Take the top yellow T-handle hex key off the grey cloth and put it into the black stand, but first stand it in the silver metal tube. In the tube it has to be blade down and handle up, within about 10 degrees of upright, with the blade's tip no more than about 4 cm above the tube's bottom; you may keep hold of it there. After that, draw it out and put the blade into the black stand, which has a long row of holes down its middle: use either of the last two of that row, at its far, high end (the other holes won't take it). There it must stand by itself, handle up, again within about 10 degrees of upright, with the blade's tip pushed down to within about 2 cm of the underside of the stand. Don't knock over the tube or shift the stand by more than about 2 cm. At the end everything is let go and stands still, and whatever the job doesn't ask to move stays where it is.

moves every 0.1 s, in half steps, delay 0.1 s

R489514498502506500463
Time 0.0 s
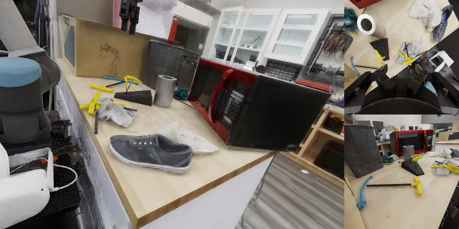C522 R459499424499600501491501400085

R477526496502514498463
R456554493505538495463
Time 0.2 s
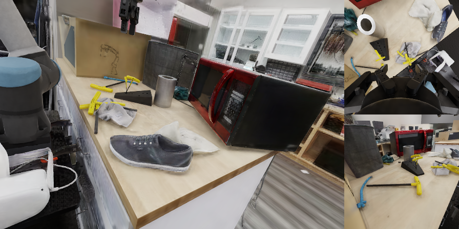C522 R458500423499600502490502401077

R442570491507558493479
R434586491511582490495
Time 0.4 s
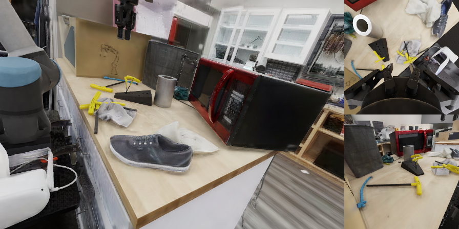C522 R454505423501600503478503403050

R436584490512590488500
R442582491512596488500
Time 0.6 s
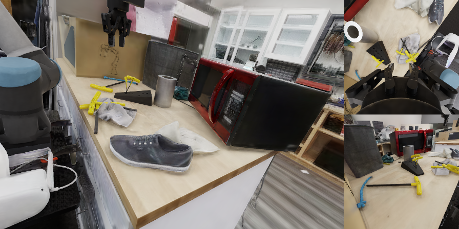C522 R448512422506600506454508412048

R446580491512596488500
R450580490512596488500
